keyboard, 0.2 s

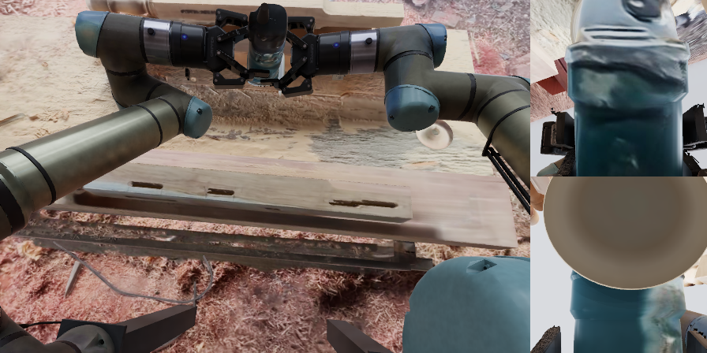R -26 460 415, -97 20 12, -5 34 -94, 87. L -16 433 403, 98 20 2, 6 -34 94, 67. Camera 750, -4 94 33, 100 4 0

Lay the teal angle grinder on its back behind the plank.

R> a1 e1 x40 L> x41
